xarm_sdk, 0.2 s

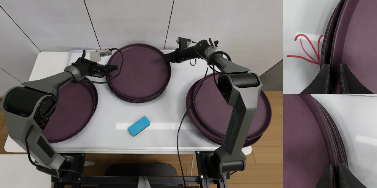R 523 -159 81, 36 52 -77, 26 -85 -46, 6. L 444 176 82, 45 -12 -89, 10 -98 18, 9. Camera -1 -2 761, 42 -1 -91, -2 -100 0
right.set_servo_cartesian([523.0, -159.2, 80.5, -149.3, -26.6, 2.3])
right.set_gripper_position(52)
left.set_servo_cartesian([443.7, 175.9, 82.2, 168.4, -25.3, 11.1])
left.set_gripper_position(73)

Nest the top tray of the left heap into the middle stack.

right.set_servo_cartesian([521.8, -157.3, 81.8, -149.4, -26.5, 3.3])
right.set_gripper_position(0)
left.set_servo_cartesian([445.1, 176.7, 83.4, 167.9, -25.6, 12.0])
left.set_gripper_position(0)
